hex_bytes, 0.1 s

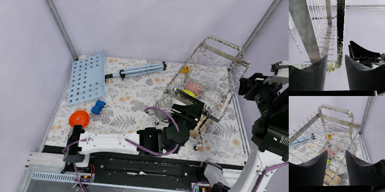R 386 477 364, 9 12 99, 99 5 -10, 40. L 212 548 289, 46 2 89, 2 -100 1, 37. Camera 954, 2 85 52, 100 -2 0

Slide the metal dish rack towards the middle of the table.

8008008008008008008A884780384A80382E802903
